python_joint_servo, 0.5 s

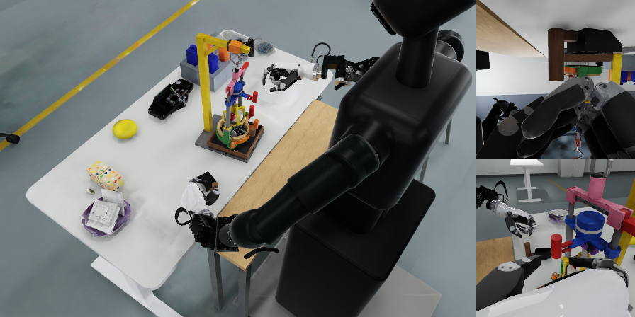R joints 24 -26 42 107 -80 -22 -28, 422 -62 261, 24 94 -23, 97 -24 2, 31, tips -15 118 192, -16 176 201, -26 128 150, -48 134 143, -69 139 137. L joints -31 42 -3 -57 43 14 -40, 389 264 85, 11 -97 -20, 99 11 0, 25, tips 58 132 192, 60 180 201, 60 135 146, 80 139 136, 101 145 128. Camera -145 775 1143, 40 -48 -78, -77 -64 0
right.servo_j([0.416, -0.459, 0.740, 1.861, -1.392, -0.381, -0.486])
right.gripper.move(0.031)
right.move_thumb(-0.015, 0.118, 0.192)
right.move_index(-0.016, 0.176, 0.201)
right.move_middle(-0.026, 0.128, 0.150)
right.move_ring(-0.048, 0.134, 0.143)
right.move_little(-0.069, 0.139, 0.137)
left.servo_j([-0.549, 0.738, -0.047, -0.989, 0.753, 0.242, -0.707])
left.gripper.move(0.025)
left.move_thumb(0.058, 0.132, 0.192)
left.move_index(0.060, 0.180, 0.201)
left.move_middle(0.060, 0.135, 0.146)
left.move_ring(0.080, 0.139, 0.136)
left.move_little(0.101, 0.145, 0.128)

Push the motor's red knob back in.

right.servo_j([0.469, -0.361, 0.699, 1.803, -1.442, -0.401, -0.529])
right.gripper.move(0.034)
right.move_index(-0.016, 0.175, 0.200)
left.gripper.move(0.031)
left.move_thumb(0.058, 0.133, 0.191)
